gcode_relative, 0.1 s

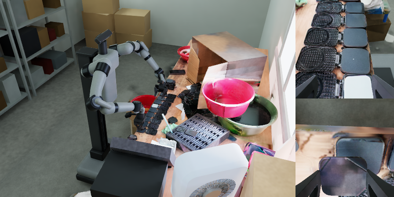R 301 -129 47, 1 -1 -100, -5 100 -1, 46. L 323 227 89, 0 -89 -45, -100 0 0, 57. Camera 829 -1456 1272, -28 78 -56, 94 34 0

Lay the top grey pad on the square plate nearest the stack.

T1 G91 G1 X2.4 Y3.0 Z-1.8 A0.0 B-0.3 C-1.0 S42.5
T2 G91 G1 X0.0 Y0.0 Z0.0 A0.0 B0.0 C0.0 S57.8
